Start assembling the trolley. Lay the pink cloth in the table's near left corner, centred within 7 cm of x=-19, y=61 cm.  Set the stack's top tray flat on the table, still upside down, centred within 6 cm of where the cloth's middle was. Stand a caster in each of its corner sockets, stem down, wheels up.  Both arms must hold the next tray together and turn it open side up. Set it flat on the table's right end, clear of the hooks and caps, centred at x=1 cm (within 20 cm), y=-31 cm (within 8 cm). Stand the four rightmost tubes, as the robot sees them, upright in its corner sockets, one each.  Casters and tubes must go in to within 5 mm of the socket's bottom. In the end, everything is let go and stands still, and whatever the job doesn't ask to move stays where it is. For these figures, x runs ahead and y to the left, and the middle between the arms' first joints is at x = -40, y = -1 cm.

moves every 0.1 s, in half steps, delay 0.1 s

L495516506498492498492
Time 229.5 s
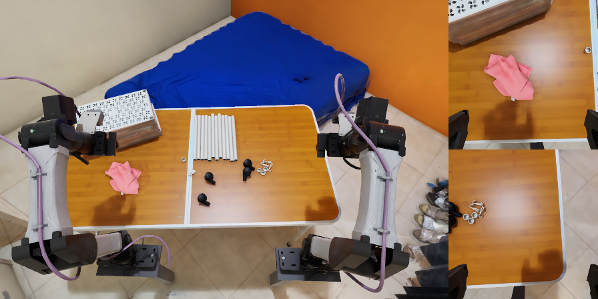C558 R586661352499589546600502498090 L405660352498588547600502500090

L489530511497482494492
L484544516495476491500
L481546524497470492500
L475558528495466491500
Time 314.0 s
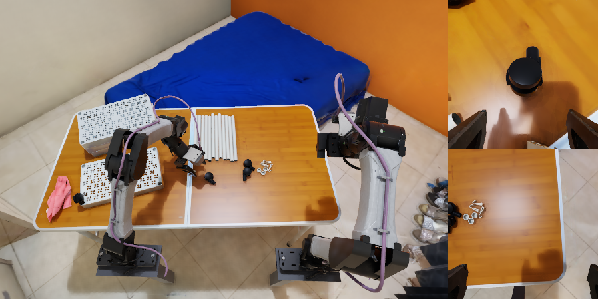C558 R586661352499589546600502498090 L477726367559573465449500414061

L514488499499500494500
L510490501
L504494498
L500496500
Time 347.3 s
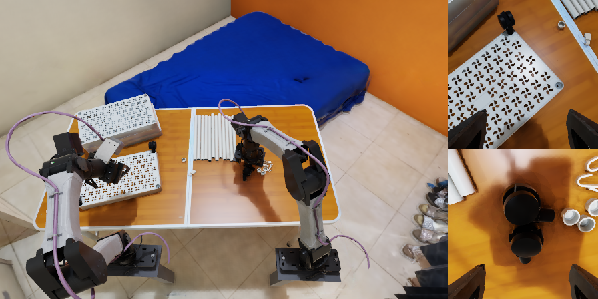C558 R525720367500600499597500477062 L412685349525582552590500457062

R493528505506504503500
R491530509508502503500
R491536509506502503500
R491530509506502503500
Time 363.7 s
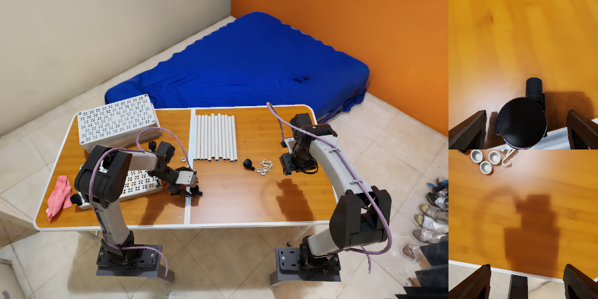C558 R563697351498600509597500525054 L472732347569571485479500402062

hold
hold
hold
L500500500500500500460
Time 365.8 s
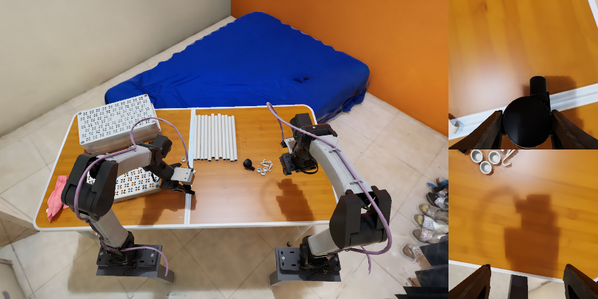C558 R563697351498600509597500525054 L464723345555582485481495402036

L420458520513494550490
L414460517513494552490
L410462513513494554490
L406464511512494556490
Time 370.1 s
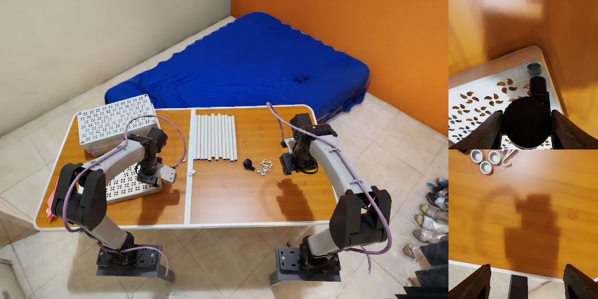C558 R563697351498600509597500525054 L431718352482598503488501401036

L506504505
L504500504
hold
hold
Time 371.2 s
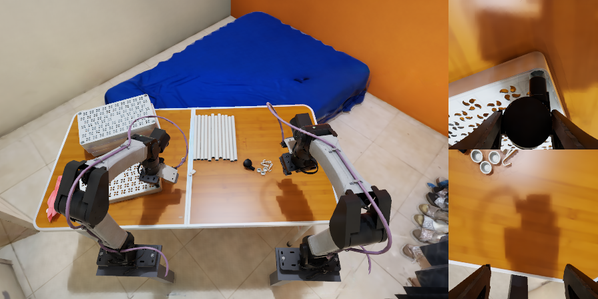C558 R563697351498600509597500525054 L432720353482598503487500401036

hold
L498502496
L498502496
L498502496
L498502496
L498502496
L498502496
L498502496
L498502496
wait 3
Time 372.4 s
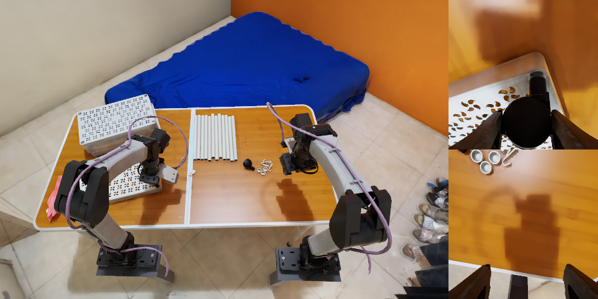C558 R563697351498600509597500525054 L432720352482598502487500401036

hold
hold
L500502500
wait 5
L500504500
L500504500
L500504500
hold
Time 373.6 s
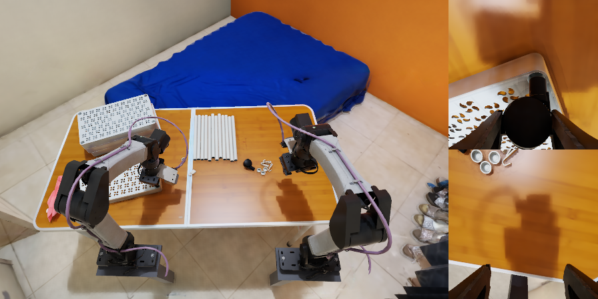C558 R563697351498600509597500525054 L432720352482598502487500401036

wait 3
L498504498
L496506496
L494508495
L494508497
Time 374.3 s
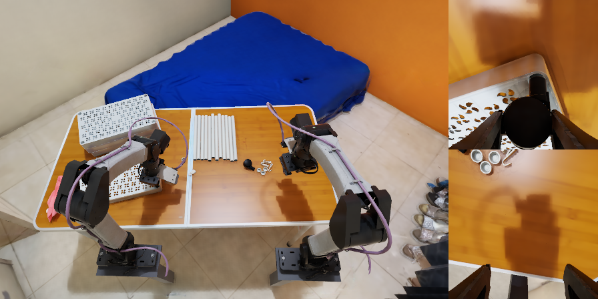C558 R563697351498600509597500525054 L432721352482598503487500401036

L494508497
L492506497
L492506497
L492506497
L492506495
L492506495
L492506495
L492506495
L492506495
L492506495
L486506495501498512490
L480506496504494524490
L483506494504494537490
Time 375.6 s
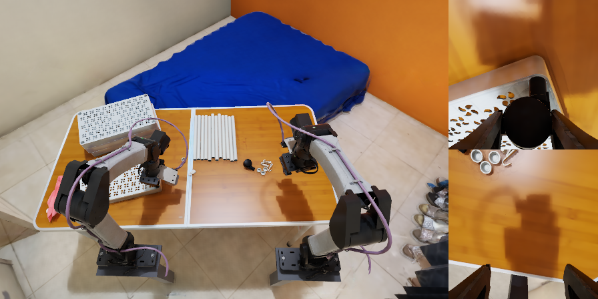C558 R563697351498600509597500525054 L432722352481598503487501401036

L483506494505494545490
L484506496505494547490
L486506497503492547490
L490506497504494543490
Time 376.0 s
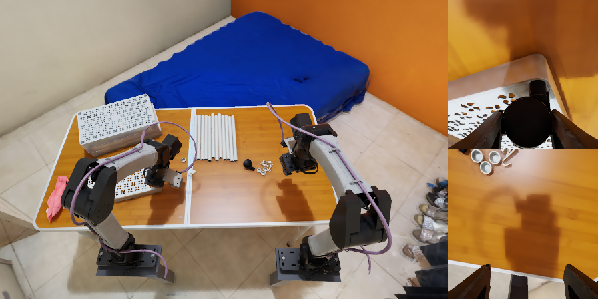C558 R563697351498600509597500525054 L433722352467594507486502401036

L492502497502494536490
L492500497503494528490
L494504497500496520490
L498508500499498512490
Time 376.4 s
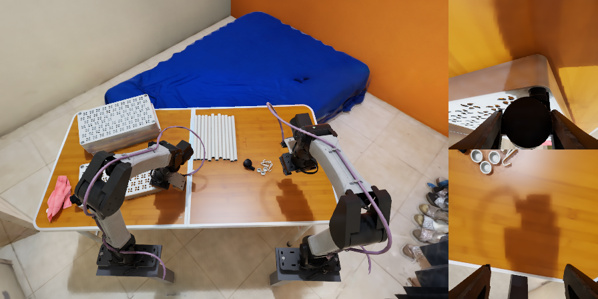C558 R563697351498600509597500525054 L434723352451587509486502401036

L498510500497498508490
L498512500497498506490
L498512500
L498512500
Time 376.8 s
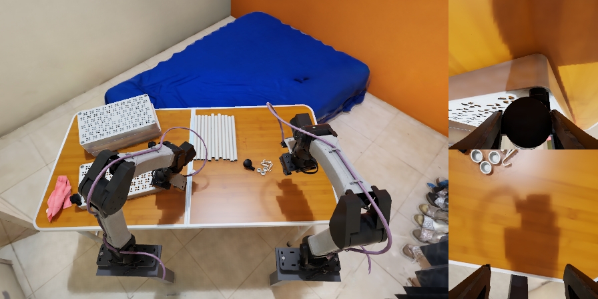C558 R563697351498600509597500525054 L434723352448585509486502401036

L498512500
L498512500
L498512500
L498512500
L498512500
L498512500
L498508498496498502526
L496506496496498502526
L499500494494498501524
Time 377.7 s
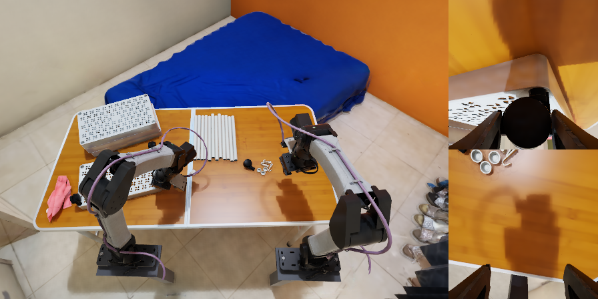C558 R563697351498600509597500525054 L434724352447585509486501401049

L501488494
L505474490496496502500
L511460487496496504500
L523446494498496502500
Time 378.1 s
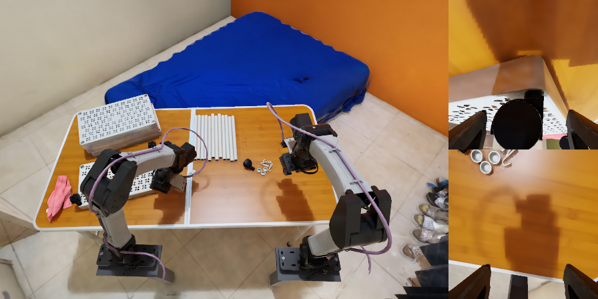C558 R563697351498600509597500525054 L434723351447584507487500401061

L532440499500500498500
L528418499506490501500
L519400496510480503500
L508416501514474501500
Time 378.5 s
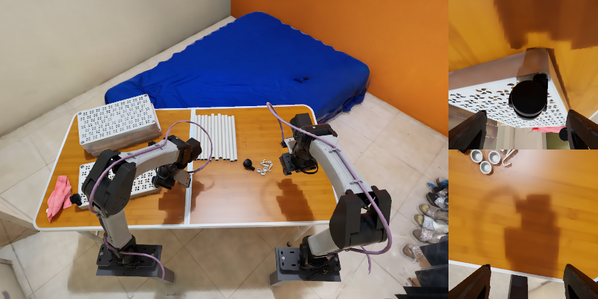C558 R563697351498600509597500525054 L439715353447585509488503401061

L498442504516474500500
L491466507518474500500
L494472516520476498500
L495472532528470497500
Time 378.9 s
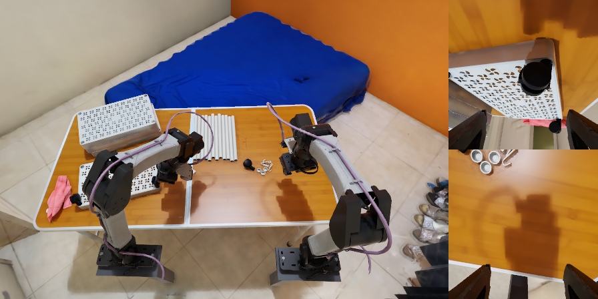C558 R563697351498600509597500525054 L441709354447585509499510401061

L492474543534464498500
L489480549538460498500
L489486551540458498500
L491492553540458498500
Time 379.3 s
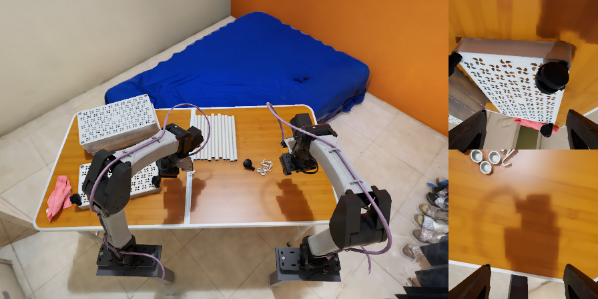C558 R563697351498600509597500525054 L441707359448584513516524404061

L490490557543456496500
L490488559545456497500
L490488559545456495500
L490488557543460496500
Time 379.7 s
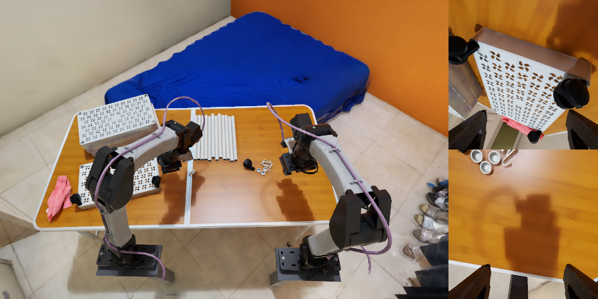C558 R563697351498600509597500525054 L439707366447583516535539415061

L491488553539464496500
L491488547534468498500
L494488536526478499500
L495488532524480498500
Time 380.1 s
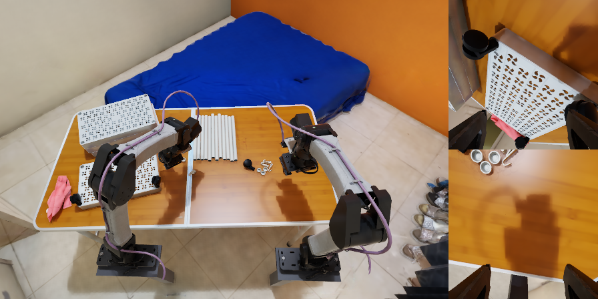C558 R563697351498600509597500525054 L438707371446582520549549428061

L493488531522482500500
L492488535524480498500
L492488537524480498500
L492488535522482500500
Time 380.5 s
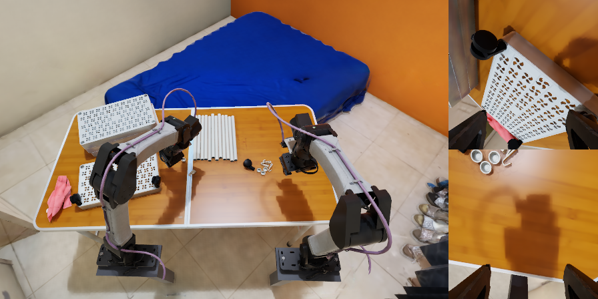C558 R563697351498600509597500525054 L438707373446582521556553436061

L493488529518486502500
L494488523514490501500
L494488517512494503500
L494488517510496503500
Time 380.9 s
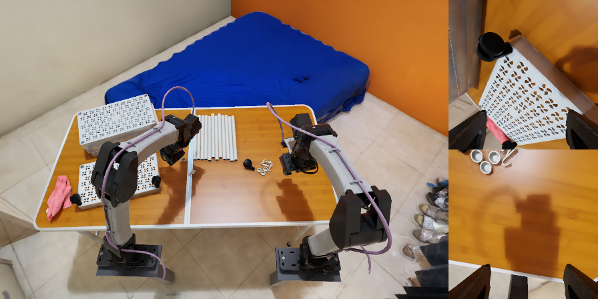C558 R563697351498600509597500525054 L438707375446581522559556442061

L494488516510496503500
L494488516508496503500
L495490514508498503500
L495492510
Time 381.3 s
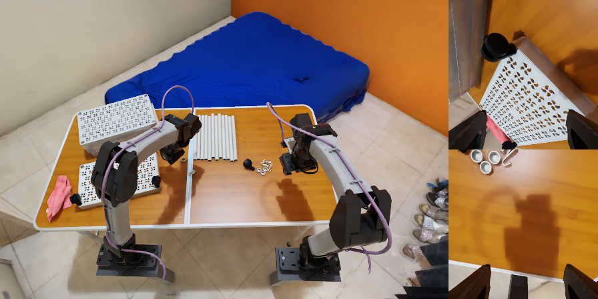C558 R563697351498600509597500525054 L438706376445580524560558444061

L496498504
hold
hold
hold
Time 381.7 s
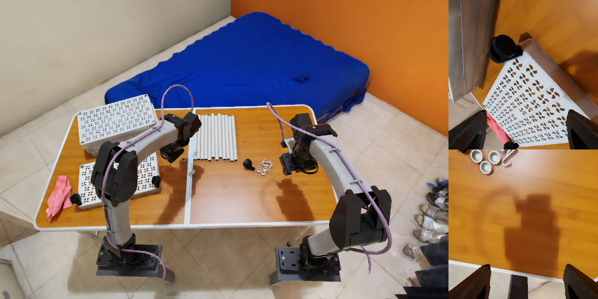C558 R563697351498600509597500525054 L437705377444579525559559446061

hold
L499500512510488497500
L495500526521478494500
L494500540531468491500
L495500546535464490500
L497498548539464490500
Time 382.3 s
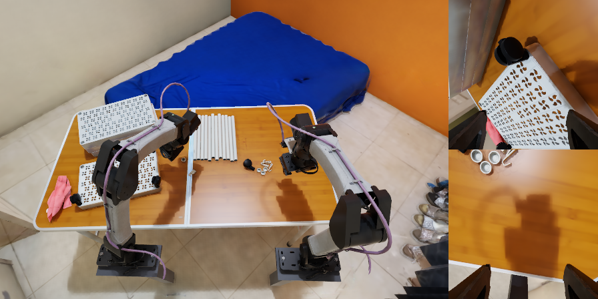C558 R563697351498600509597500525054 L436705380443578526566562457061

L499496548541464490500
L497496548541462488500
L497496550541462488500
L495498552543462488500
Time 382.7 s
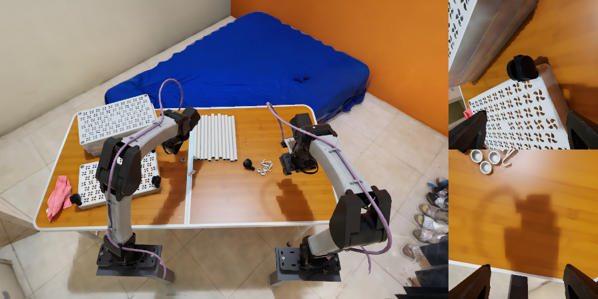C558 R563698351498600509597500525054 L435705387442576530574564481061

L495498550543462488500
L497498548543462488500
L497496550543464488500
L497494550544464486500
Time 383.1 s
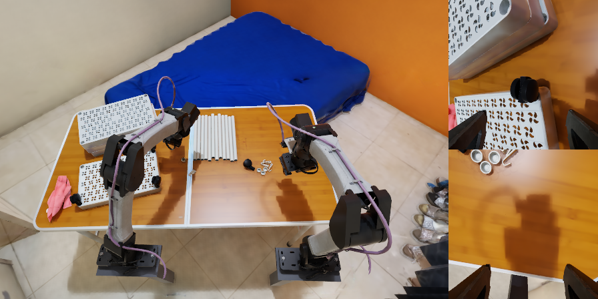C558 R563698351498600509597500525054 L434705394440573534579561508061

L495496550544464486500
L495496550544464486500
L495496550544464486500
L495496550544464486500
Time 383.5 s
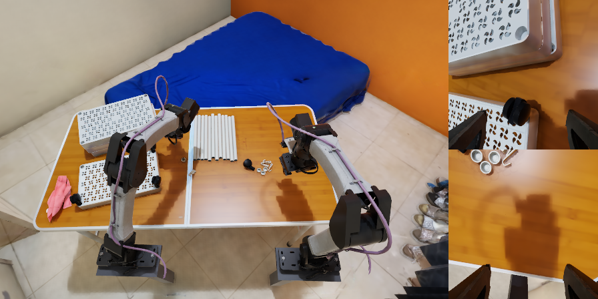C558 R563698351498600509597500525054 L433705400439570537579552534061

L495496550546464487500
L493496548546466487500
L493498548544466486500
L493496548544466486500
